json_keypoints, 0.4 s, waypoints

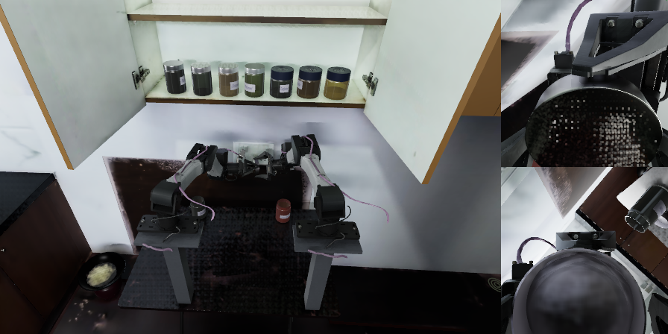R 550 -17 279, 15 94 -30, -75 -9 -66, 89. L 548 -6 276, 21 -97 -9, -64 -21 73, 76. Camera -650 -41 1141, 81 4 -58, 5 -100 0
{"right": {"points": [532.6, -130.4, 314.1, 591.1, -12.2, 314.6, 509.1, -22.0, 242.8]}, "left": {"points": [522.4, 110.3, 287.4, 516.5, -16.6, 311.6, 578.8, 3.7, 240.7]}}

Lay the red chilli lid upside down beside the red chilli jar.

{"right": {"points": [534.6, -130.7, 316.4, 592.9, -12.3, 318.1, 511.4, -21.9, 245.4]}, "left": {"points": [522.2, 108.8, 287.2, 530.0, -13.8, 296.3, 565.9, -1.8, 255.2]}}
